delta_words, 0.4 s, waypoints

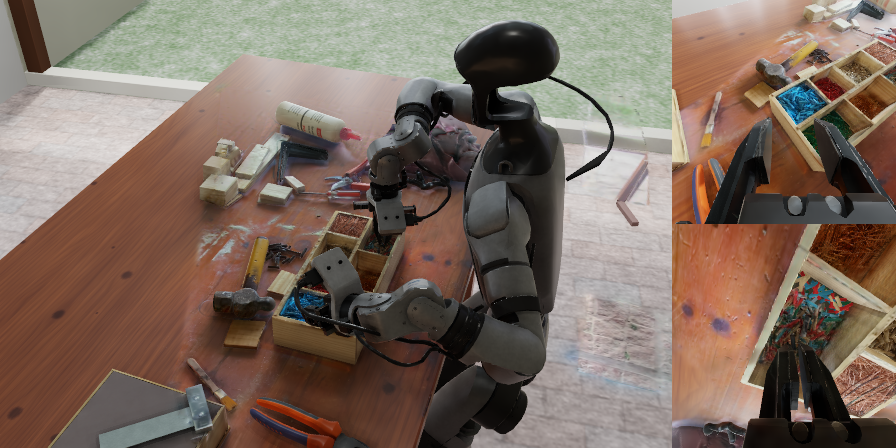R 87 788 1018, 1 100 -4, -99 1 -12, 6. L -28 711 753, -51 53 68, 80 -1 60, 40. Camera 837, 0 59 80, 100 0 0

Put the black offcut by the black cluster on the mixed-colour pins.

R left 2 up 29 away 5 tipnear 6 cw 7 tipleft 2 open 34 L right 0 tipaway 0 open 1
